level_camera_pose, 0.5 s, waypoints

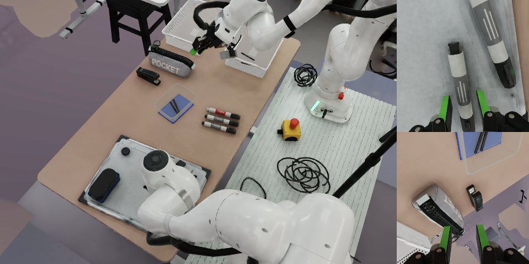R -6 947 972, -59 81 4, -66 -45 -60, 36. L -110 1112 391, 0 100 -1, 85 -1 -53, 38. Camera 1151, 0 85 53, 100 0 0
R499737493441581504434455440036 L473778348500600499585499447038

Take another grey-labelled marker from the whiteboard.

R499737493441581505434455439036 L473781348500600500585499447000
